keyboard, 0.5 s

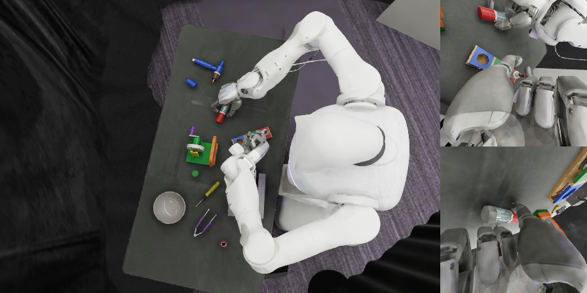R 14 1389 453, -15 94 -32, 91 0 -41, 41, tips -53 -64 200, -52 -114 198, -28 -72 101, -7 -73 95, 13 -82 86. L 137 1266 324, -11 33 94, 98 -11 15, 18, tips -45 76 193, -45 102 192, -26 75 101, -7 77 96, 12 80 85. Camera 1402, 0 98 21, 100 0 0

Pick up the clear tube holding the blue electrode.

R> r32 z3 L> z2
